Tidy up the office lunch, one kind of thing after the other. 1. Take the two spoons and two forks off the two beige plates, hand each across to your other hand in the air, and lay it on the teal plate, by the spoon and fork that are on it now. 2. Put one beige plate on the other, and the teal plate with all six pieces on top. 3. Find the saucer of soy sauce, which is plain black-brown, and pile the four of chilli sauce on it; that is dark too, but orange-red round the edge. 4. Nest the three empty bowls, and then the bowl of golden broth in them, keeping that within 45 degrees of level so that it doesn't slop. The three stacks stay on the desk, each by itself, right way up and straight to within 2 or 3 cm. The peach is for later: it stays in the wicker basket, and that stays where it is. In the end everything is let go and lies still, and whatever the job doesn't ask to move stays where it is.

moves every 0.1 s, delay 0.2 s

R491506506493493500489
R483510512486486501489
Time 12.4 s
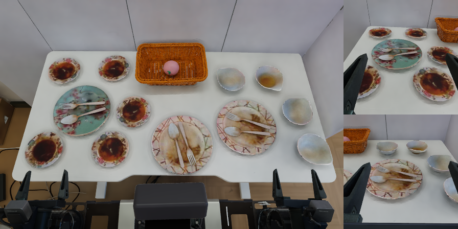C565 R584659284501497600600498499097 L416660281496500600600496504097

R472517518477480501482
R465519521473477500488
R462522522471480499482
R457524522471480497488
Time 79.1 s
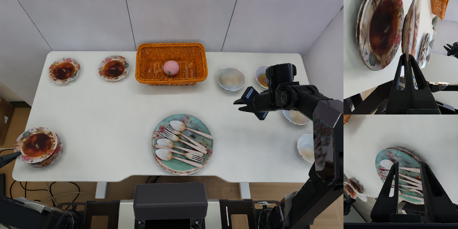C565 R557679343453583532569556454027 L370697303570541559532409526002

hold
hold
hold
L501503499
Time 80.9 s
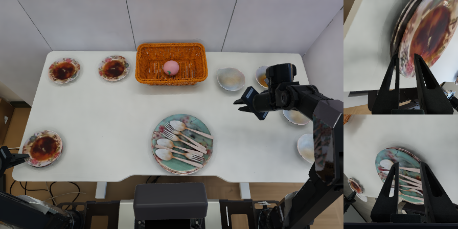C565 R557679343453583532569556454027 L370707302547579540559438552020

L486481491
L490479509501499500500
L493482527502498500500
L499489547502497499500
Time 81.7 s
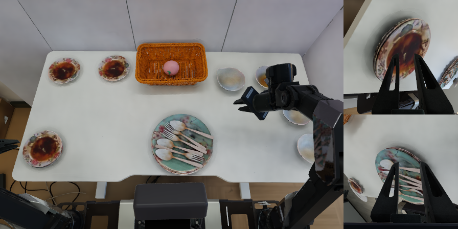C565 R557679343453583532569556454027 L364698316547576544552436556021

L511504582504494498500
L512506582505494498500
L513507582506493498500
L513507577508493498500
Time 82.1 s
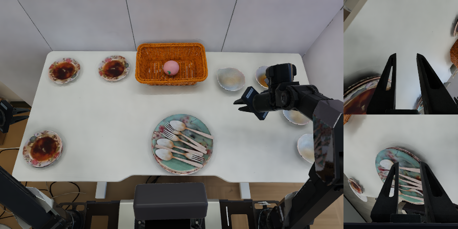C565 R557679343453583532569556454027 L365698342545573551543432560026

L513506572509494499500
L511505559509495499500
L509504549508496499500
L506503527504498500500
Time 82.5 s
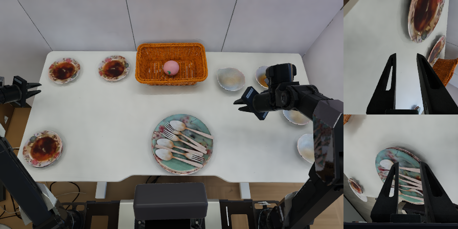C565 R557679343453583532569556454027 L368700375540565564531424557026

L503501511
L501499502
hold
hold
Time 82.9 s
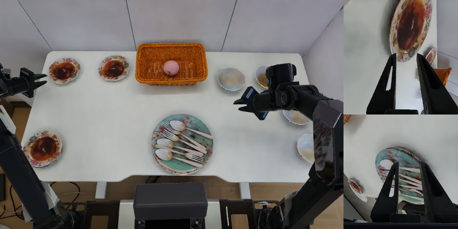C565 R557679343453583532569556454027 L370702384539562568530422554026

L500501502
L501504503501500501500
L504514504
L507523505
L510528505
L511526506
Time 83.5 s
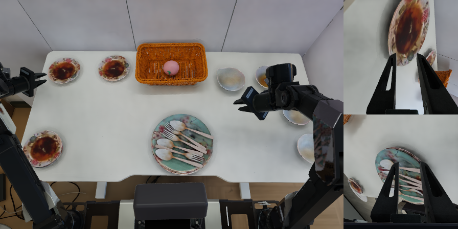C565 R557679343453583532569556454027 L370703386537561570531421553026

L510516509500501499495
L509508510500501500495
L507504510500501500495
L507502508
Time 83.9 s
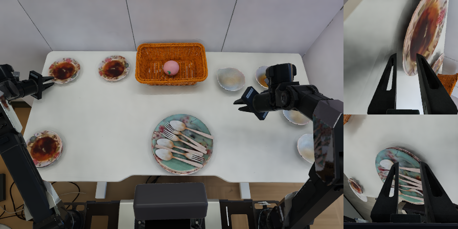C565 R557679343453583532569556454027 L373711388538562569530421554024

L504501505500500500479
L503503501500500500480
L502498501504500498492
L502494501507501496500
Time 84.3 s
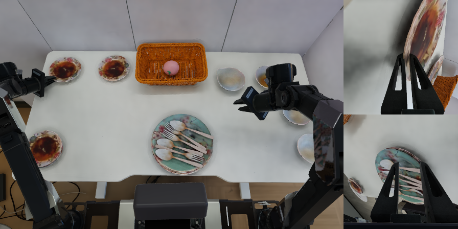C565 R557679343453583532569556454027 L374711391538561569530421553007

L502490500511501493500
L502484501515500490500
L499480499518499489500
L499479499519500489500
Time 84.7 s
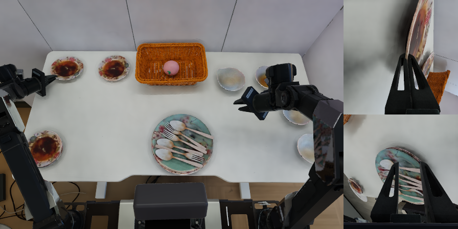C565 R557679343453583532569556454027 L376708392543549576525413543003

L498479488514503493500
L497481478510505496500
L493481465506506497499
L491482457503506499499
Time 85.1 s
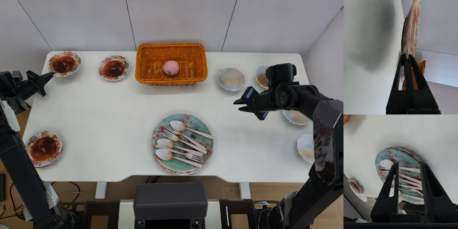C565 R557679343453583532569556454027 L376701390550527583513404523002

L491485449501506500499
L491486444500505500499
L491489439499503500499
L491490436499502499499
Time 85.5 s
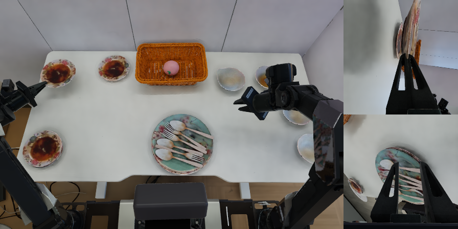C565 R557679343453583532569556454027 L375696373558523578514403518002

L492491434499500499499
L492493434499497498499
L493495434498495498499
L494496435497495498499
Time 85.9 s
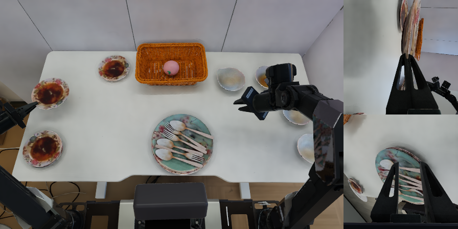C565 R557679343453583532569556454027 L374693348560524576517403517002

L494498438496495499499
L493500441495496499499
L494502446495498500499
L494504450494500500499
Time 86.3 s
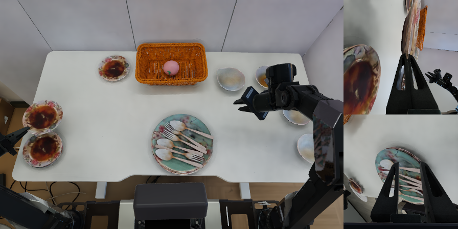C565 R557679343453583532569556454027 L373693323557528577519404521002

L495508460495503501499
L495510468496504501499
L496515484
L498518495
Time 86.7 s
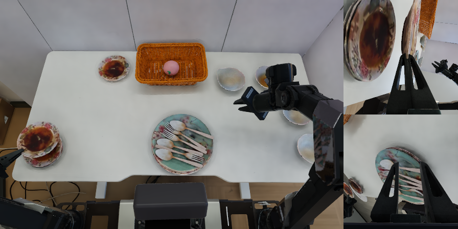C565 R557679343453583532569556454027 L373695304559534573522406527002

L499512499
L500505500
hold
hold
